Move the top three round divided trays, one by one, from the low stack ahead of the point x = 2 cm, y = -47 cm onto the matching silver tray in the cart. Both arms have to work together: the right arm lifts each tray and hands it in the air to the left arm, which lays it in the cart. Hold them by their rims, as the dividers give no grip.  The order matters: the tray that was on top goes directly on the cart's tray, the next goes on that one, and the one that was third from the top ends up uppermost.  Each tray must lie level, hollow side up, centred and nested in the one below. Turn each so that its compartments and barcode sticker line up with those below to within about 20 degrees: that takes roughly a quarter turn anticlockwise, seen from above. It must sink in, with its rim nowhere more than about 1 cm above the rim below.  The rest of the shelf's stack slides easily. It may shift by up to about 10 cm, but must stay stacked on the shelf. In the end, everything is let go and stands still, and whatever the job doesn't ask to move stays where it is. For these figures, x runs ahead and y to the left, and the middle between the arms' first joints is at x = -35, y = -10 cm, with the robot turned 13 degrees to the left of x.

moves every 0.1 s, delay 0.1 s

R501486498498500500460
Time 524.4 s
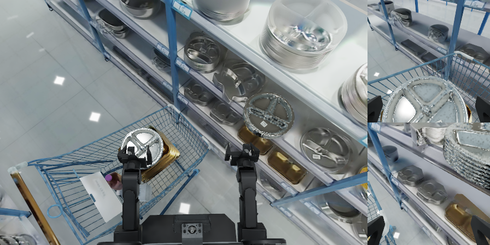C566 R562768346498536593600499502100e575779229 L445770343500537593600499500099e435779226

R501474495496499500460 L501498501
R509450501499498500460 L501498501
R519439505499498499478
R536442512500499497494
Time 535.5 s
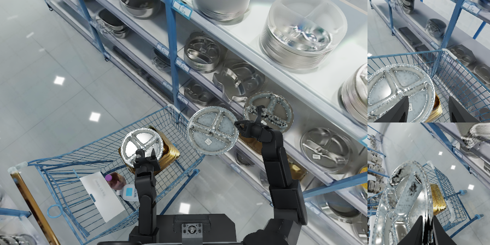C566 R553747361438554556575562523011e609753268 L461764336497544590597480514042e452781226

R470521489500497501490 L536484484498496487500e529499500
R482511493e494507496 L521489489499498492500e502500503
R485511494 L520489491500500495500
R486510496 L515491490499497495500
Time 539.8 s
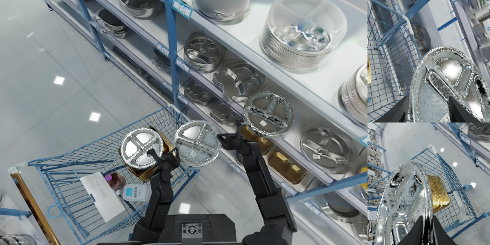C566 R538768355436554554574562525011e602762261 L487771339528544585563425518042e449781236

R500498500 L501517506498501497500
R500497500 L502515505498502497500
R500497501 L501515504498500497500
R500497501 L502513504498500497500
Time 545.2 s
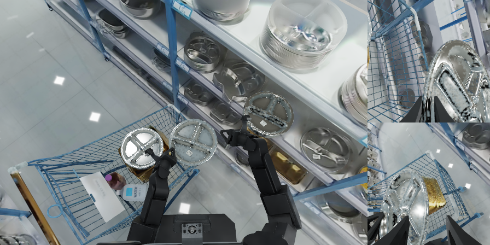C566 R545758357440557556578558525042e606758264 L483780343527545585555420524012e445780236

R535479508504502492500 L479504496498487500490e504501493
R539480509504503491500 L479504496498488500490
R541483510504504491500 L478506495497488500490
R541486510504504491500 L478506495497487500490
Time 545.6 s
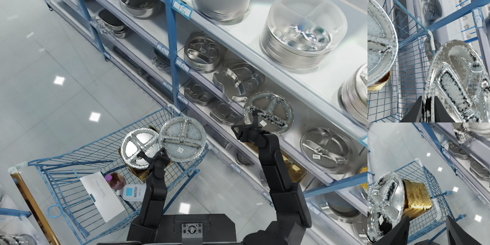C566 R558749360448560561585547526042e614750265 L471781343508548588551423537012e446780235

R544491510502504492500 L480505495498487500490
R545493510502504492500 L480506496498487500490
R546493510503505492500e514487494 L479508495497487500490e507501498
R545495509503505492500e512488494 L479509496497487500490e505500500
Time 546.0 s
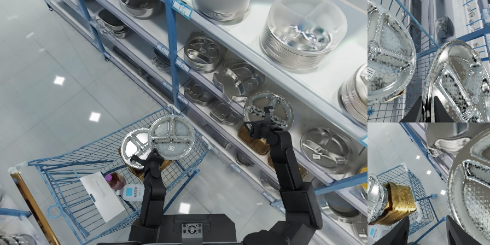C566 R571747363456562565589537525042e619745264 L462782342492549587545424547012e448781234

R545497509502505493500 L480509497497488500490
R547500508501505491500 L476511497497487501490
R548499508502505491500 L480512498497487500490
R546498508503504492500 L482514498496487500490
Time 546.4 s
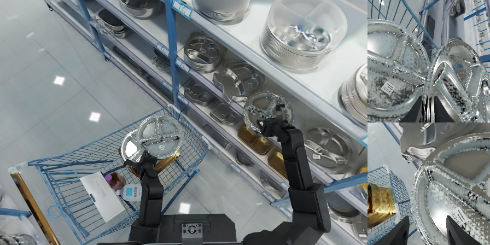C566 R585747365465564568594526523042e624741262 L451784340476551583537426556012e450781233

R547499508503505492500 L480515499496487500490e508500506
R547500508502505492500 L480515500496487500490e505500507
R546501507502505492500 L481516501496489501490
R545501507502505493500 L480517500497488501490
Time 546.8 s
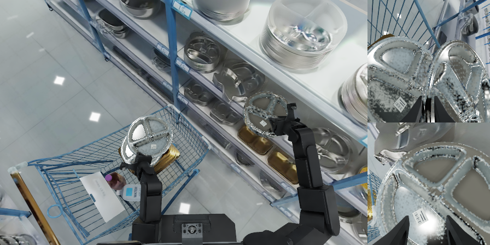C566 R600747368474564572597515521042e628736259 L441787340460552575527429564012e453781235

R540502506501504494500 L488518499497490500490
R534501505501504495500 L497516499496493498490e505500505
R528500504501503496500 L501511500497497498490e496500504
R523501503501502496500 L501505502
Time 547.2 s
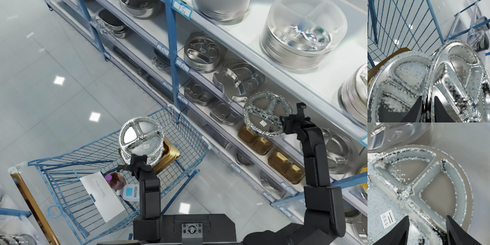C566 R612749371482563575598507518042e631732258 L436792339451555568517430569012e455781237

R521500503501503496500 L499504500
R518500502500502497500 L500504500
R515500501500501497500 L501504500
R515500501500502497500 L501504500e488500501
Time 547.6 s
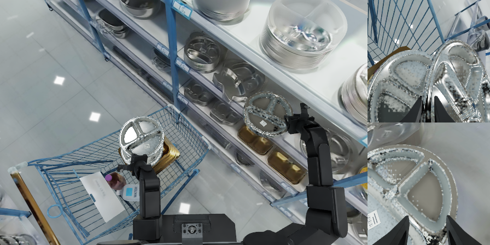C566 R616749372484563576598504517042e631731258 L436791339451555568518430569012e454781237

R514501501500502497500e500499500 L501504500e486500502
R513501502e500499501 L498501501
R512500502 L498501500
R509498502
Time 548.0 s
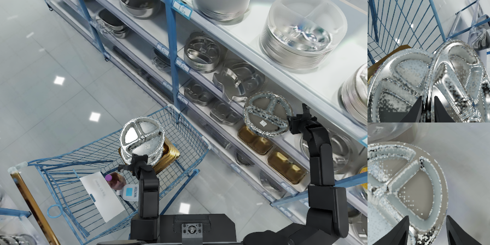C566 R620750372487564576599501516042e632731258 L436792339451555567518431570012e451781238

R507497501 L499502501
R505496501
R505496502
R505496502
R505496501
R505497501
R505497501
R505497501
R505497501
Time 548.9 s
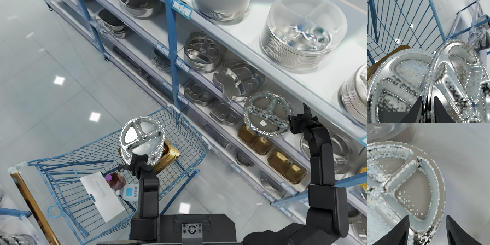C566 R621750372487564576599501516042e632731258 L436792339451555567518431570012e451781238

R505497501
R503497501
R502498501
R502498500
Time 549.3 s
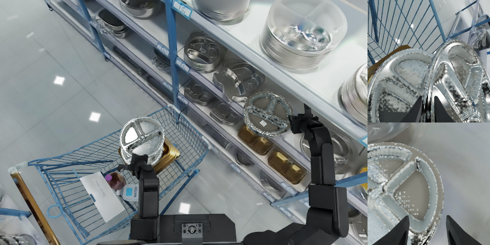C566 R621750372487563576599501515042e631731259 L436792339451555567518431570012e451781238

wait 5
R503502515500501499500 L503505490498495501490
R504504529 L506510481496490501490
R499507530499501500500 L514514480496491498490
R494525521 L519525485495491496490
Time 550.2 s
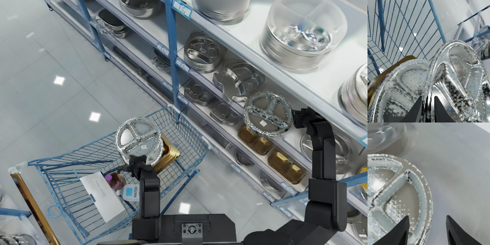C566 R625747379490562578599499514042e630730264 L434792337443553562515432572012e454781238

R495535515 L511534486494488498490e526499496
R496531509496501501500 L508530488494491497490e513499498
R494522504 L510527493495496497490
R494515502 L508521496497495498490
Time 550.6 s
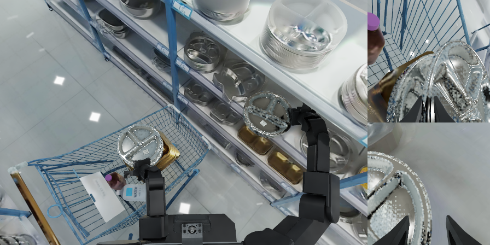C566 R625755384491563577599499512042e627731270 L436801332435556551505436577012e462780237

R494518501 L511525496496496496490
R492518500 L513518498497498496490e500500502
R491515500 L511513499499499497490e492501501
R492511500 L505509501
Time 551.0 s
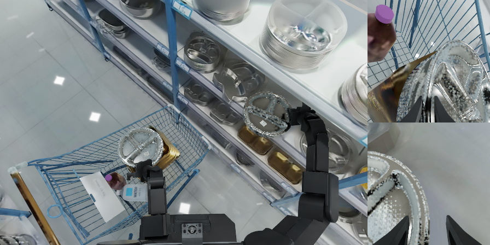C566 R625757385491563578599499512042e626731270 L438808331434559546499438579012e464780237

R492510500 L499510499
R491511499 L502512497
R491511499 L503513496e489501498
R491510500 L502511496e487501499
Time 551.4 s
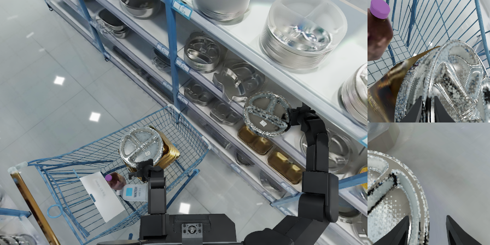C566 R625757385491563577599499512042e626731270 L438810332434559546500438578012e461780237

R491509500 L498503497
R491510500 L501500496
R491510499 L504500497
R491510499 L504502497e496500499
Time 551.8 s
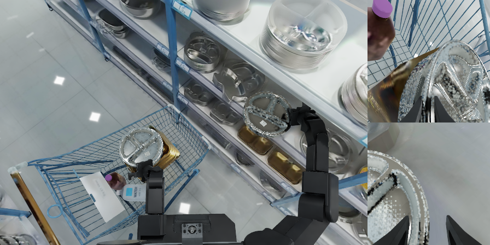C566 R625757385491563577599499512042e626731270 L437811332433559546500438578012e458781238

R491509500 L504502497e496500499
R491509500 L503502497
R491509500 L502502497
R491510499 L503502497
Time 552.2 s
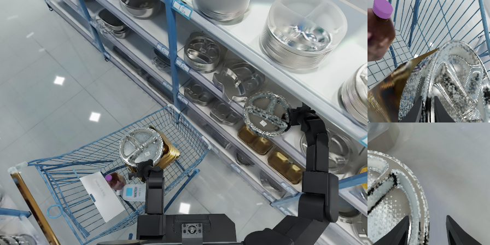C566 R625757385491563577599499512042e626731270 L438811332433558546500438579012e457781238

R491510500 L503502497
R491510500 L503502497
R491510500 L503502497
R491510499 L503502497
R491510499 L503502497
R492507500 L503502498
R494506500 L502501499
R494506499
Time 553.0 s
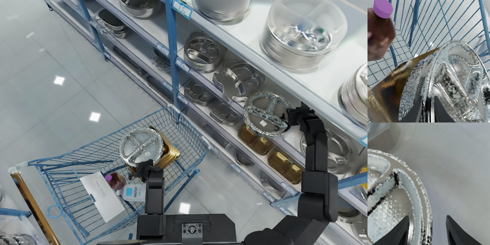C566 R624758385491563577599499512042e626731270 L438811332433559546500438579012e457781238

R494506499
R494506500
R494506500
R494506499
R494506499
R494506500
R494506499
R494506500
R494506500
R494506500
R494506499
R494506499
R495505499
R496505499
R496505499
R497504499
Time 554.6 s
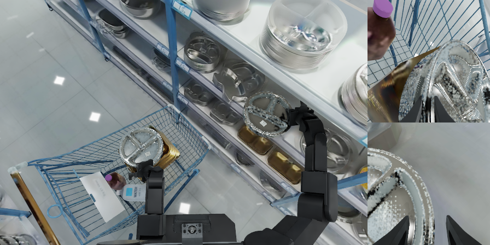C566 R624759385491563577599499512042e626732270 L438811332433559546500438579012e457781238

R497504499
R497504499
R498504499
R499502499
hold
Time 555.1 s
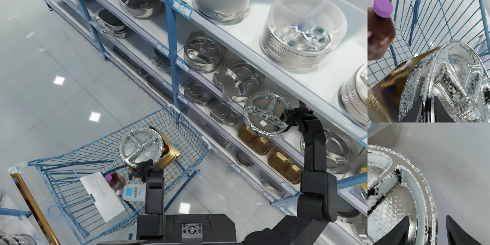C566 R623760385490564576599500513042e626732270 L438811332433559546500438579012e457781238

hold
R500500500501499500460 L500500500500500500531
R500499500501500500460 L500500500500500500531
R501500499500501500474 L500500500500500500525
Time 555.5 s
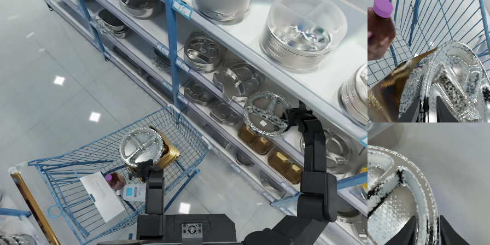C566 R623760385490563577599499514025e626732270 L438811332433559546500438579026e457781238

R501501499500500500479 L500500500500500500506
R501500500500500500479
R502501499499500500479
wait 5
R505497504 L501487496
R509494507 L503474492501501501500
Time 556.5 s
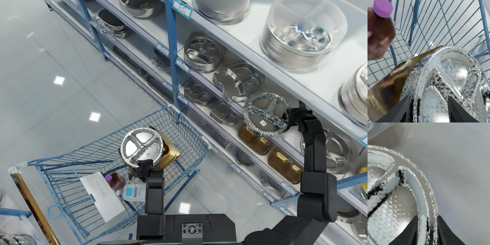C566 R623760385489563577599499514022e626732271 L438810331434559545500439579040e457781237

R511488508499502504490 L505465494507505507500
R512480508499502508490 L506466495510509512500
R511468507500502514490 L509470492508511515500e472500485
R512459507500503519481 L505468492507510517500e468499490
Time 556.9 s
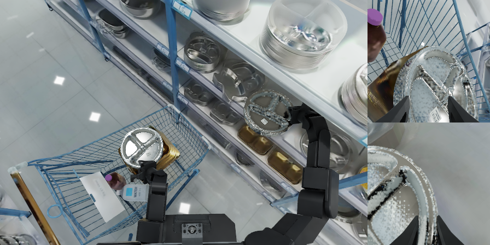C566 R624756386481566572598511516019e626728274 L443798328432547557516434573040e454781233

R511450507502503520483 L511465496506512517500
R508449506501503521485 L516463495504512517500
R500453503501502521487 L521464495501513515500
R495455502502502521489 L522462496499513515500
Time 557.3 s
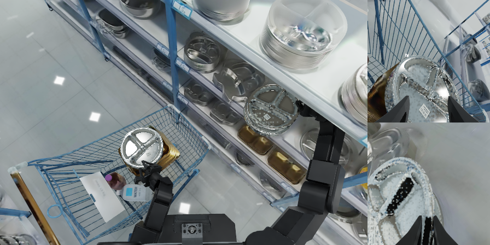C566 R626743387466562571593535513013e626725277 L448787326434532568539438568040e445780232

R481463497502501518489 L523462500498513512500
R471469493502501515489 L523461504499513509500
R468475492504498511490 L516466505501509507500
R467487490503497505490 L515472504499509505500
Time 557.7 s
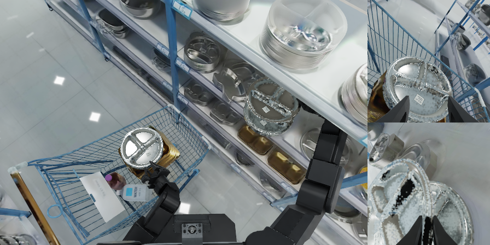C566 R620732385454554571581558509012e625727277 L458776323441528576559450564040e440779240

R466490489502497502490 L516475503496510504500
R462489487503495500490 L525480501494512501500
R460489488503495501490 L529486499493512500500
R460491488503496502490e500508491 L530495501491512500500e514501502
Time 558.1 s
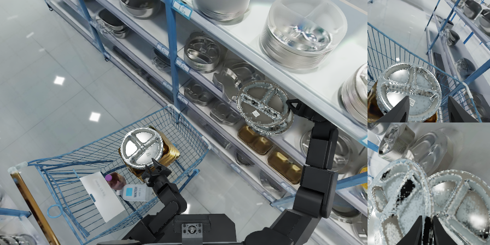C566 R608732380450554568579560510012e623733273 L463766323451530582569456557040e442779244

R460492487503496501490e501506491 L520487504494510502500e522504488
R475495490502496498490 L511496503495505499500
R477495491502496499490 L508496497496503497500
R472497490501497501490 L512491500496508498500e516502487
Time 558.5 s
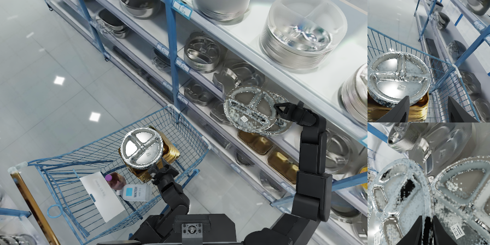C566 R595733376447553566578561514012e623736271 L471763324464538585578461550040e448780242

R462498487502496501490 L513485500497508496500e517502490
R471498491502496501490 L507491498497504495500
R471499491501496501490e499504498 L505489501499504497500
R470501490501498501490e498504497 L510489502498508496500
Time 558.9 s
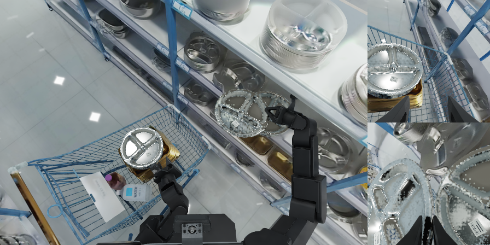C566 R585734372444552564576563515012e621740270 L477760324477546586582462542040e452780240

R461503485501495500490 L512485503498509495500
R474502489501496500490 L506487503500505497500
R473501492501497500490 L506488505501505496500e492497519
R471503491501498501490 L512491505498509495500e489496522
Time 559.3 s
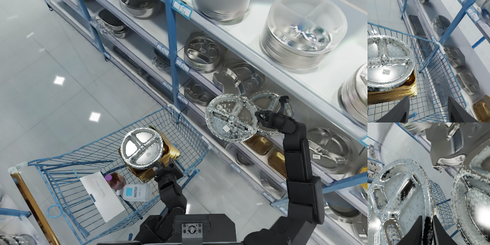C566 R575737368441553561576563518012e620742269 L481759323487551585584459537040e451780241

R461506487501495501490 L513486507500511496500
R472505490501496501490 L503491505501505498500
R475504491501497501490 L496494503
R474506491501498501490 L496496503
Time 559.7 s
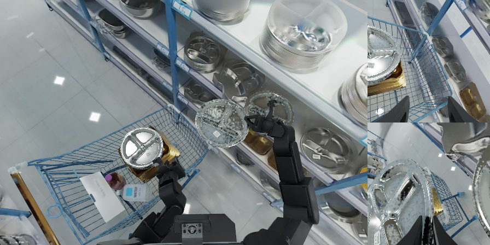C566 R565740365439553558574564520012e617746269 L486756324500553585584454529040e450780246

R464511487501496501490 L496496503
R473508490501496501490 L496497503
R478508491501497501490 L496496503
R478511493501498501490 L496496503
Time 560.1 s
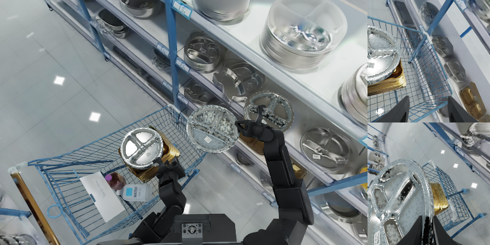C566 R555746361436553556573564522012e613750268 L486756324500553585584454529040e450780246

R468517489500496501490 L496496503
R476513490500497501490 L496496503
R481513492 L496496503
R484515495 L496497503
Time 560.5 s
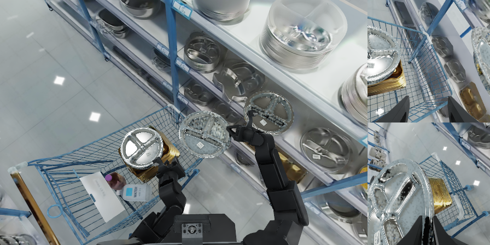C566 R547753359435554553572565523012e610753267 L486756324500553585584454528040e450779247

R479520492 L497498502
R481517492
R489513496e490511495
R494510499e491509495
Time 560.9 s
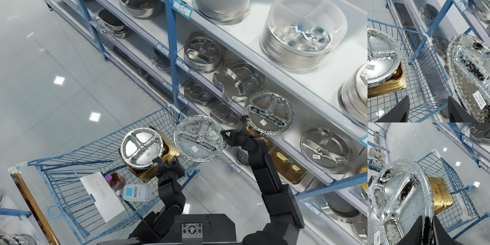C566 R540761356435553554573564525012e606757264 L485756325500552585585455528040e449779247

R495511499 Le496499505
R500508501 Le496499505
R500506501
R498505500
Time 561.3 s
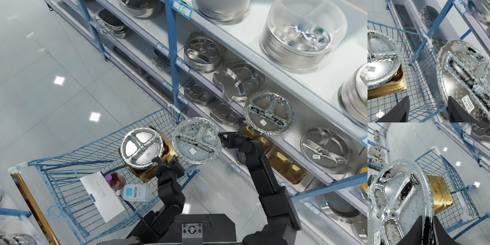C566 R539764356434553553572565525012e605759263 L484755325499552586585455528040e448779248

R497506500
R497506499
R497506499
R498503500
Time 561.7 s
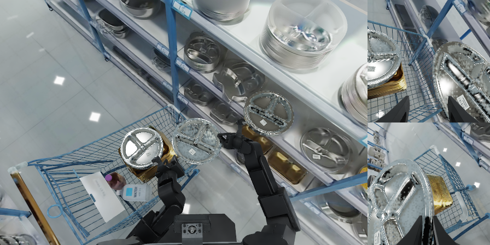C566 R538767355434553554572565525012e604760262 L485755325499552586585455528040e448779248

hold
R499498501
R499497501
R499497501
R499497501
R499497501
R499498500
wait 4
L501507513498503494500
L501513527496505489500
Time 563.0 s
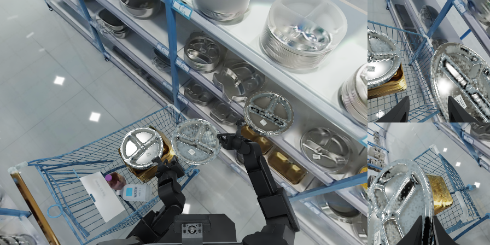C566 R538768355434553554572565524012e604761262 L486756325503553585584452527040e447779249

L491506529499502494500
L493511526497502493500
L500515522496503492500
L495515522496501494500
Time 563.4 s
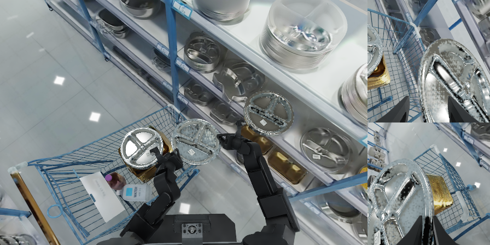C566 R538768355434552554572565525012e604761262 L487761336517555582578441523040e442777254

L497511517497501494500
L500510512498500496500
L505511508497501496500
L506511506497501496500
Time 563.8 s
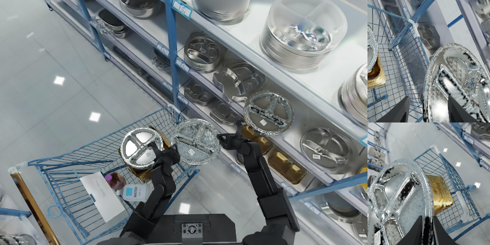C566 R538768355434552554572565525012e604761262 L486764341522555580575438523040e441777254

L508509505497501496500
L508508504498501496500
L508508504498501496500
L506507502497500497500
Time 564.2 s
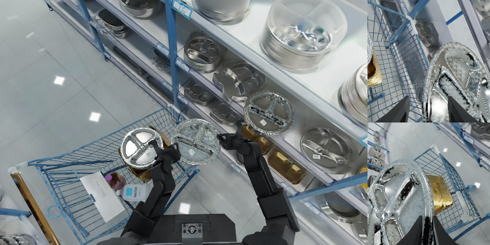C566 R538768355434552554572565525012e604761262 L487766343525555580573436522040e442777253

L505504500498500497500
L504500498
L504500498e498499503
L504499498e498499503
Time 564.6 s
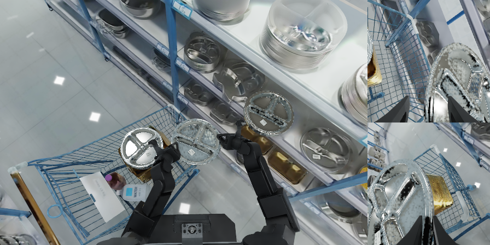C566 R538768355434552554572565525012e604761262 L487767343525556579572435524040e443777253

L505499498
hold
hold
hold
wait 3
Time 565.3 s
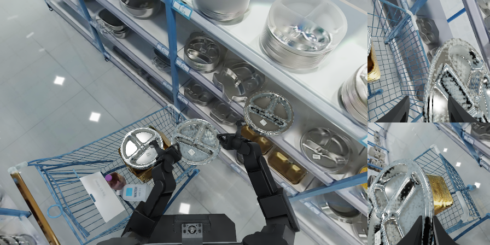C566 R538768355434552554572565525012e604761262 L488768343526557578571434524040e443777253

hold
hold
L499500501500500500460
L499500501500500500460
L499500501500500500474
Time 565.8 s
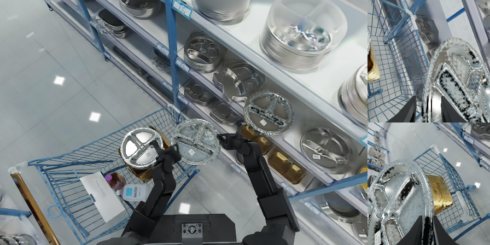C566 R537768355434552554572565525012e604761262 L488768342526557578571434524012e443777253

L499500501500500500489
L499500500500500501489
L500500500500500501489
hold
hold
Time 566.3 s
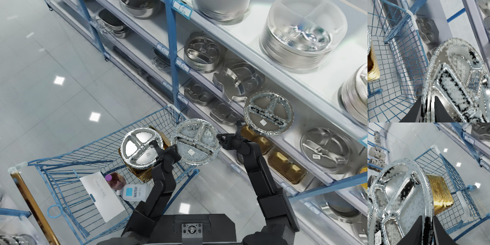C566 R537768355434552554572565525012e603761262 L488768343526557578571434524012e443777254

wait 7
R501500501500500500531
R501500501500500500531
R501500500500500500525
R500500500499500500506
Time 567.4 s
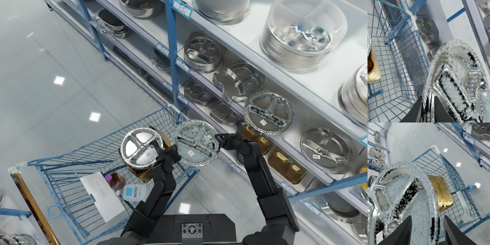C566 R537768355434552554572565525041e603761262 L488767342526557578572435524011e442777254

hold
hold
hold
R506488503501500499500
R513476505
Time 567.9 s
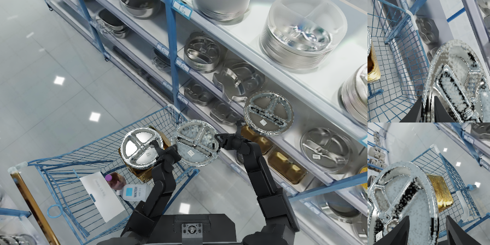C566 R538768355434553553572565524042e604760262 L488767342526557578572435524011e442777254

R523466509504501495500 L490501500500495499490
R530464511505503492500 L480503500500490499490
R529469509505503492500 L475504499500489499490
R530474508505502492500 L476506496500488498490
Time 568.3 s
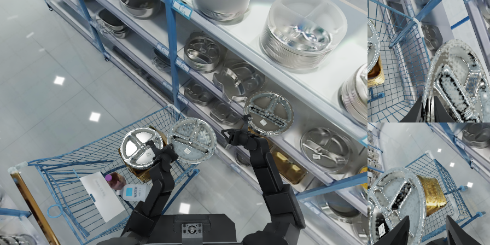C566 R546758358439556556577560523042e609755265 L483768344519557580570435529011e442778253

R533479508504502491500 L475505496501487498490
R537480509504503491500 L476504495501487498490
R538482509504504492500 L477504496501487498490
R540486509504504491500 L476505496501487497490
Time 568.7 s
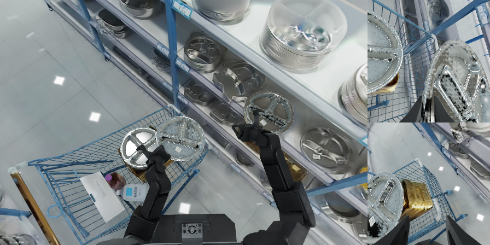C566 R558751360447560560583550524042e615749266 L471771343504556583563435541011e444779247

R541490509503503491500 L476506496500487497490e507502489
R542493510503504492500e513487495 L477509495500486497490e507502490
R544494510503505492500e512488495 L479510496500488498490
R542496509502504492500 L478514495499487498490
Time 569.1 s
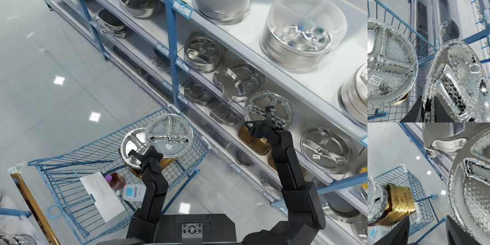C566 R571747363456562565589539524042e621743264 L459772343488554583554433551011e446780244

R544498508502504491500 L479517496499487497490
R545497509503505491500 L482520496498488497490
R545497509503505492500 L480521495498487498490
R544499508502504492500 L482522496499487497490
